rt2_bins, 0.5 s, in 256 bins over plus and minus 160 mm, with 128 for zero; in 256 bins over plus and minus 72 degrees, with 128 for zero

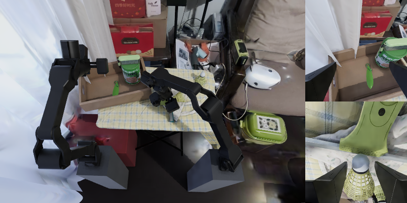R 317 -57 49, 18 -38 -91, 94 35 4, 44. L 348 314 279, 76 1 -64, 2 -100 2, 85. Camera -185 20 887, 50 2 -87, 3 -100 -1

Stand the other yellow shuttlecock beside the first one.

0 128 128 127 129 127 127 194 128 128 128 128 128 128 3
